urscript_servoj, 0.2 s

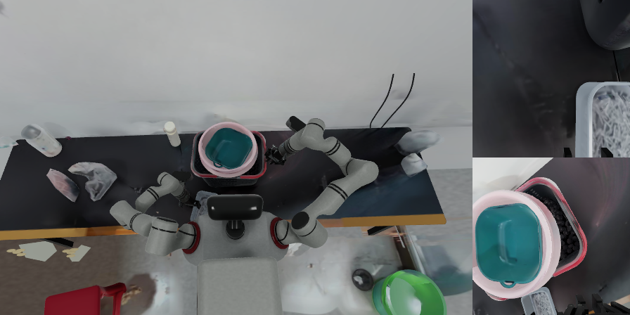R joints 65 48 -97 -97 -69 -101 272, 313 -158 407, 17 29 -94, -48 -81 -34, 13. L joints -22 -85 123 94 116 75 -205, 238 204 46, -5 -23 -97, -22 -95 23, 38. Camera -191 9 1435, 45 -2 -89, -4 -100 0
servoj([1.1277, 0.8460, -1.6871, -1.6987, -1.2103, -1.7654, 4.7496]) # right
rq_move(204) # right
servoj([-0.3822, -1.4916, 2.1465, 1.6463, 2.0170, 1.3141, -3.5697]) # left
rq_move(101) # left

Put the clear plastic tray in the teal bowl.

rq_move(208) # right
servoj([-0.3822, -1.4917, 2.1469, 1.6454, 2.0173, 1.3135, -3.5671]) # left
rq_move(255) # left
